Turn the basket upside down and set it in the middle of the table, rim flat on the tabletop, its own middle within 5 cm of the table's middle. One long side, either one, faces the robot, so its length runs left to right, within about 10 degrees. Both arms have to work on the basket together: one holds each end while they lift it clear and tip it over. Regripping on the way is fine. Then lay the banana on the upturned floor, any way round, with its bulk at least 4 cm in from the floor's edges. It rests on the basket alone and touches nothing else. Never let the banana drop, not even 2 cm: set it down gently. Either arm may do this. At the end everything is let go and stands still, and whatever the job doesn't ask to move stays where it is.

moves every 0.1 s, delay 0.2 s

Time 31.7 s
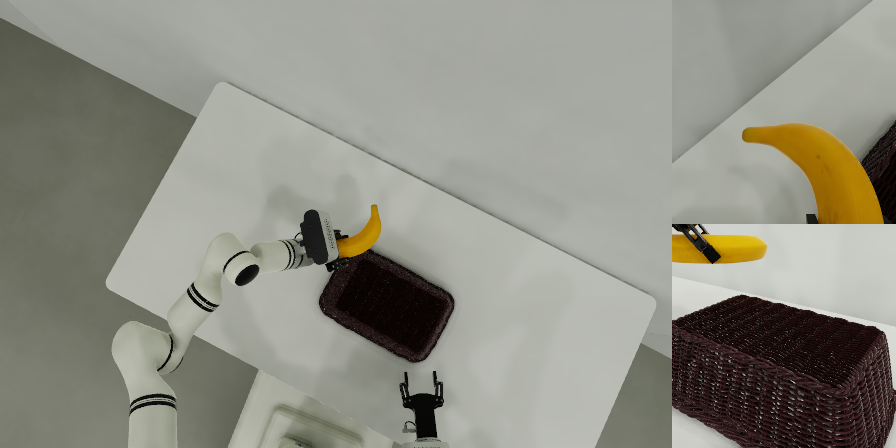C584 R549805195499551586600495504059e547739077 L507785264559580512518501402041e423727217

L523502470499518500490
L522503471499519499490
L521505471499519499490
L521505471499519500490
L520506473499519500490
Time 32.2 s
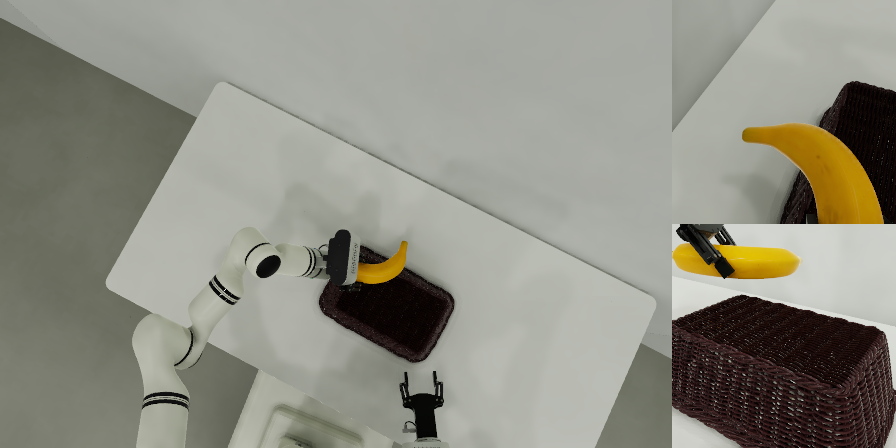C584 R549805195499551586600495504059e547739077 L517787251560580491485501401041e433725220

L520505474499519500490
L518507476499513500490
L517507479499508500490
L511508483499505500490
L510506487499504500490
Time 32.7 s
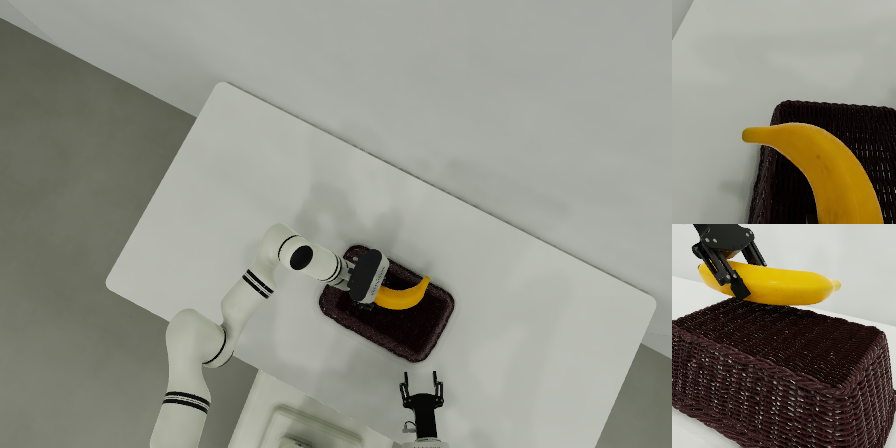C584 R549805195499551586600495504059e547739077 L525790239554580475457500410041e446721221

L507505490500503500490
L506505492
L504507494
L502508495
L502507495
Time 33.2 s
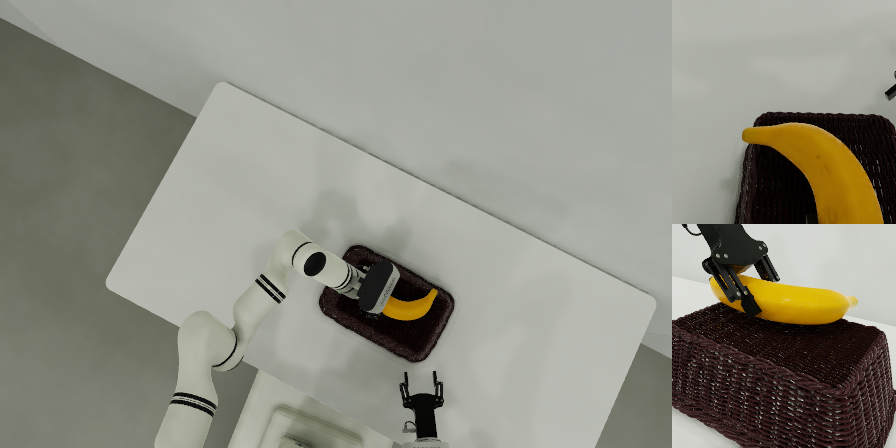C584 R549805195499551586600495504059e547739077 L529793234553580472453500412041e450722220

L502507496
L502507496
L502504497
L501502498
L500501498
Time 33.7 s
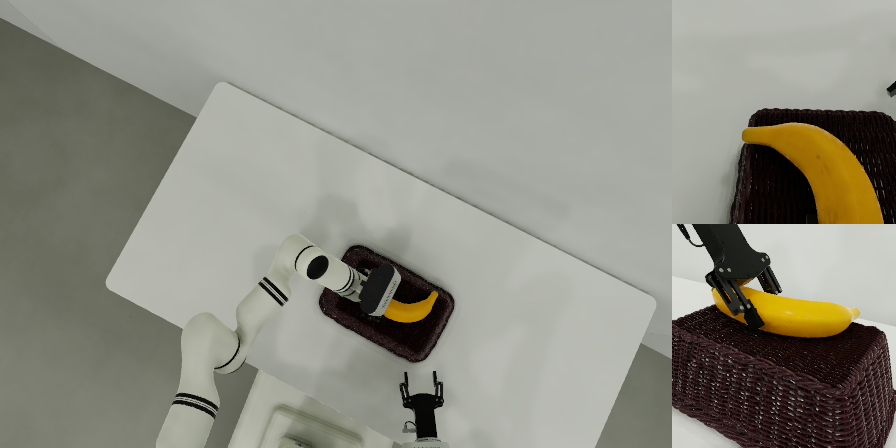C584 R549805195499551586600495504059e547739077 L530796233553580472453500412041e451723219

L500501498
hold
hold
hold
L500501499499500500519
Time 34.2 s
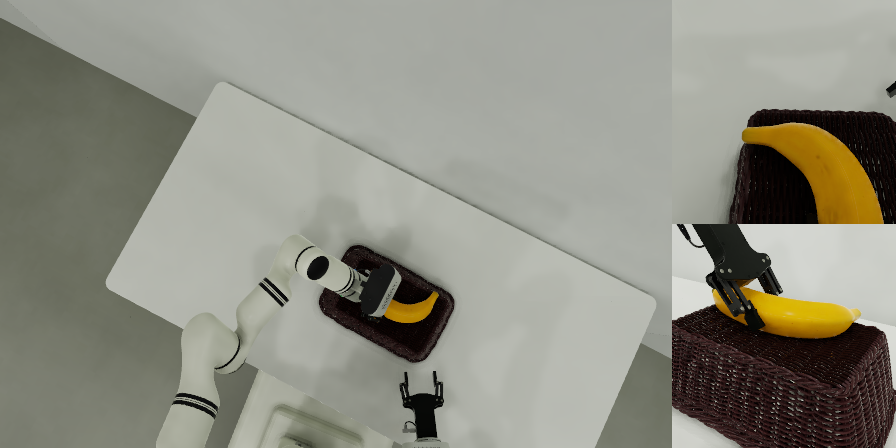C584 R549805195499551586600495504059e547739077 L530796233553580472453500412041e451723219

L500501499499500500520
L500501499500501500517
hold
hold
hold
hold
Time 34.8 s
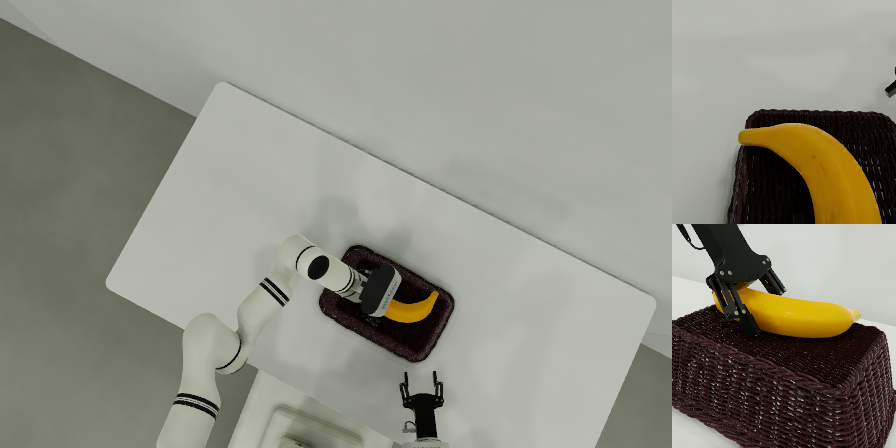C584 R549805195499551586600495504059e547739077 L530796232553580471452500412059e451723219

L499489501
L497478501
L488467506
L479462508
L469463512
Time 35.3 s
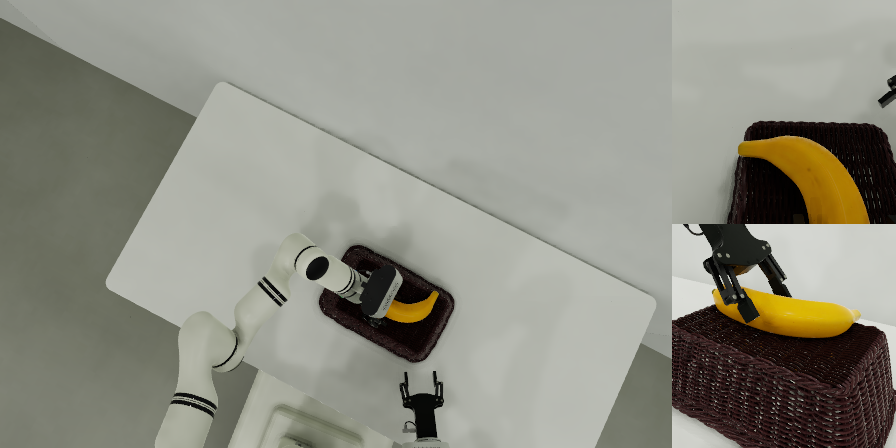C584 R549805195499551586600495504059e547739077 L529790232553580470452499412059e449722220

L464467513
L467466512
L473462509
L485476506
L493493504
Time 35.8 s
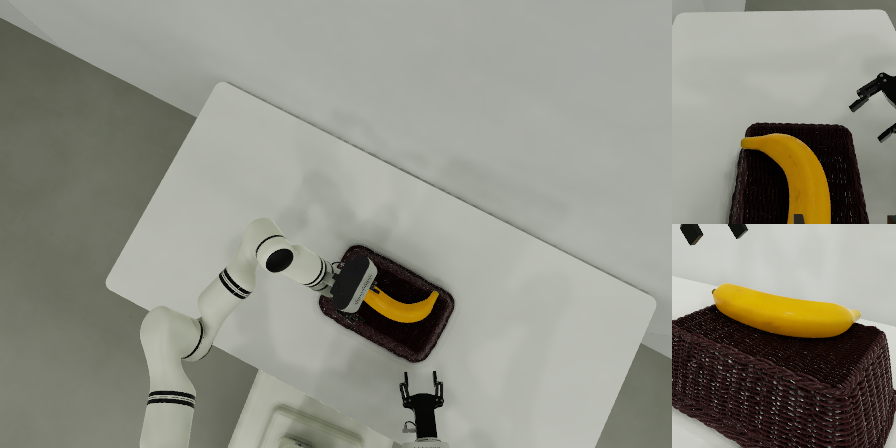C584 R549805195499551586600495504059e547739077 L516771235553579470452499412059e437717224

L498501501
L498500501
L499500502
L499500502
hold
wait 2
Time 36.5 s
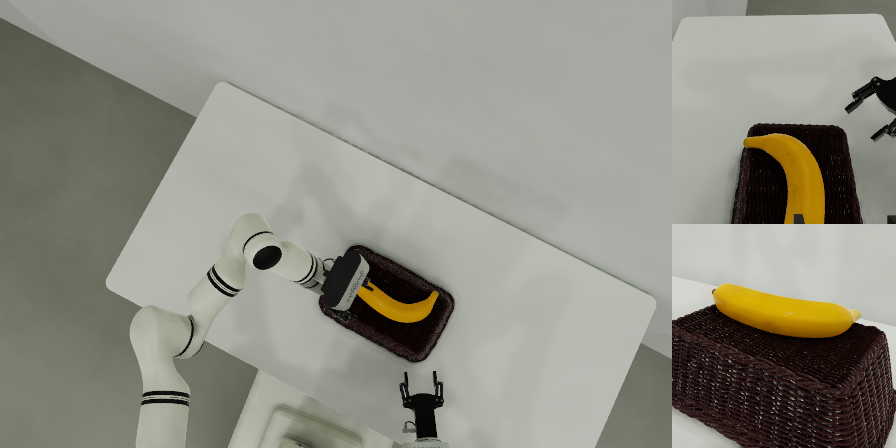C584 R549805195499551586600495504059e547739077 L513767236553580471452500412059e434715225

hold
hold
hold
hold
hold
